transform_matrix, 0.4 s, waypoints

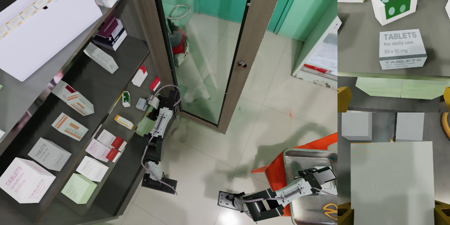R 168 -532 122, 9 -42 -90, -97 -24 2, 58. L 413 352 166, 15 82 -55, 98 -20 -3, 93. Camera -14 -2 1273, 34 20 -92, 23 -97 -13
right matrix: 0.226 -0.970 0.086 0.168 -0.875 -0.241 -0.420 -0.532 0.428 0.019 -0.904 0.122; gripper: 0.058
left matrix: 0.133 0.979 0.154 0.413 0.531 -0.202 0.823 0.352 0.837 -0.028 -0.547 0.166; gripper: 0.093

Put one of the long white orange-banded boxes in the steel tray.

right matrix: 0.141 -0.988 0.068 0.165 -0.880 -0.157 -0.449 -0.547 0.454 0.004 -0.891 0.114; gripper: 0.016
left matrix: 0.086 0.991 0.105 0.420 0.468 -0.133 0.874 0.378 0.880 -0.026 -0.475 0.162
